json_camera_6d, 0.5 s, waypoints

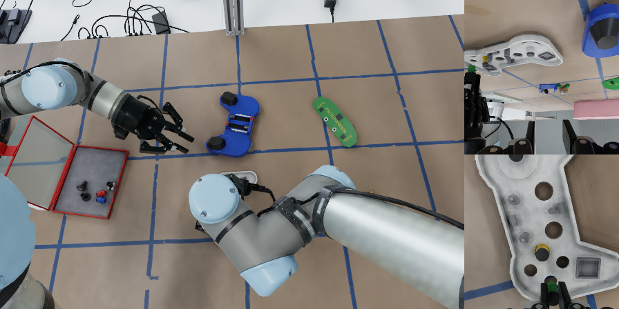R -11 194 763, 6 41 91, 98 17 -14, 13. L -109 -25 755, 85 48 21, 38 -85 36, 30. Camera 823, -6 -41 -91
{"right": {"position": [-0.011, 0.194, 0.763], "rotation": [0.210, -0.894, 0.395, 0.976, 0.168, -0.138], "gripper": 0.013}, "left": {"position": [-0.109, -0.025, 0.755], "rotation": [-0.353, 0.228, 0.908, 0.384, -0.849, 0.362], "gripper": 0.030}}

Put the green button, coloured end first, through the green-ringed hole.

{"right": {"position": [-0.010, 0.198, 0.773], "rotation": [0.209, -0.894, 0.397, 0.976, 0.166, -0.141], "gripper": 0.000}, "left": {"position": [-0.109, -0.025, 0.755], "rotation": [-0.353, 0.227, 0.908, 0.384, -0.849, 0.362], "gripper": 0.030}}
